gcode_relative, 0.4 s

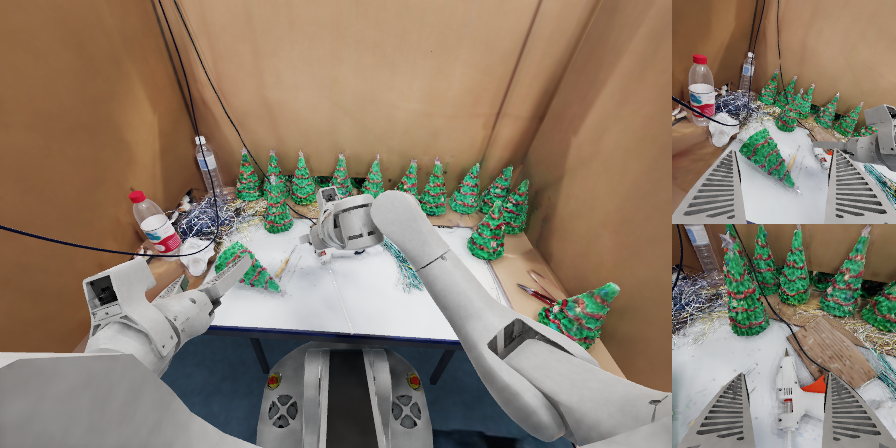R 344 73 80, 67 24 -70, 34 -94 0, 104. L 105 253 208, 92 -2 -39, 12 -94 31, 119. Base. Camera -229 28 595, 77 0 -63, 0 -100 0

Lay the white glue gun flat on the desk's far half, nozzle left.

T1 G91 G1 X24.0 Y10.6 Z-37.2 A-0.4 B0.7 C0.5 S52.8
T2 G91 G1 X0.0 Y0.0 Z0.0 A0.0 B0.0 C0.0 S119.1
